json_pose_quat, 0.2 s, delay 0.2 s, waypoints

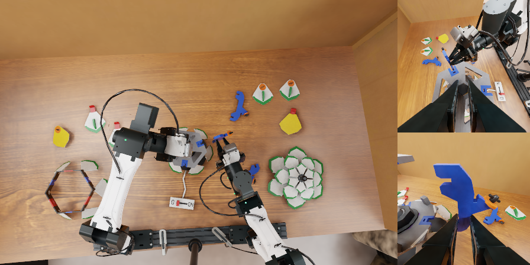R 355 -123 150, 92 31 -26, 32 -95 0, 19. L 329 -3 253, -14 -75 -64, -98 18 0, 16. Camera 271 -28 1115, 12 -2 -99, -4 -100 1
{"right": {"position": [0.355, -0.123, 0.150], "rotation": [0.098, -0.783, -0.129, -0.601], "gripper": 0.019}, "left": {"position": [0.329, -0.003, 0.253], "rotation": [0.325, 0.581, -0.696, 0.269], "gripper": 0.016}}

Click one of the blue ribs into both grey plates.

{"right": {"position": [0.356, -0.113, 0.163], "rotation": [0.101, -0.771, -0.124, -0.617], "gripper": 0.000}, "left": {"position": [0.328, -0.003, 0.252], "rotation": [0.326, 0.582, -0.695, 0.269], "gripper": 0.000}}
